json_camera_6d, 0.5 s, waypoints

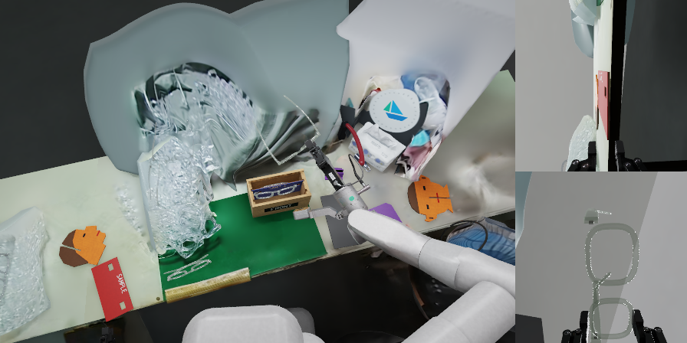R 144 -68 958, -55 -83 10, -28 7 -96, 46. L -426 461 1031, -21 -85 49, 5 49 87, 21. Camera 1133, -1 -44 -90
{"right": {"position": [0.144, -0.068, 0.958], "rotation": [-0.785, 0.556, 0.275, -0.284, 0.071, -0.956], "gripper": 0.046}, "left": {"position": [-0.426, 0.461, 1.031], "rotation": [0.976, -0.209, 0.056, 0.055, 0.490, 0.870], "gripper": 0.021}}

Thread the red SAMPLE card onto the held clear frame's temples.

{"right": {"position": [0.143, -0.068, 0.958], "rotation": [-0.785, 0.555, 0.276, -0.286, 0.071, -0.956], "gripper": 0.000}, "left": {"position": [-0.428, 0.463, 1.038], "rotation": [0.981, -0.181, 0.077, 0.012, 0.444, 0.896], "gripper": 0.020}}
